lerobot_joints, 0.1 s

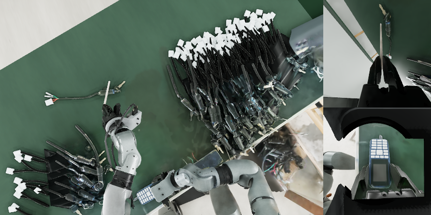R joints -55 -20 59 -18 16 55 39, 165 94 20, -12 66 -74, 99 15 -2, 48. L joints -87 39 -72 28 33 35 -47, 479 155 134, 78 21 -59, -62 37 -69, 5. Camera 291 32 992, 14 -6 -99, -37 -93 0
{"right_j1.pos": -55.0, "right_j2.pos": -19.6, "right_j3.pos": 59.0, "right_j4.pos": -17.7, "right_j5.pos": 15.8, "right_j6.pos": 55.3, "right_j7.pos": 38.8, "right_grip.pos": 59, "left_j1.pos": -86.8, "left_j2.pos": 39.2, "left_j3.pos": -72.4, "left_j4.pos": 28.5, "left_j5.pos": 32.8, "left_j6.pos": 34.8, "left_j7.pos": -47.0, "left_grip.pos": 6}

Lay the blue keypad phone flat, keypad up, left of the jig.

{"right_j1.pos": -54.2, "right_j2.pos": -19.2, "right_j3.pos": 60.2, "right_j4.pos": -15.6, "right_j5.pos": 14.9, "right_j6.pos": 52.1, "right_j7.pos": 38.3, "right_grip.pos": 83, "left_j1.pos": -84.4, "left_j2.pos": 39.2, "left_j3.pos": -72.8, "left_j4.pos": 26.9, "left_j5.pos": 33.3, "left_j6.pos": 36.8, "left_j7.pos": -45.9, "left_grip.pos": 0}
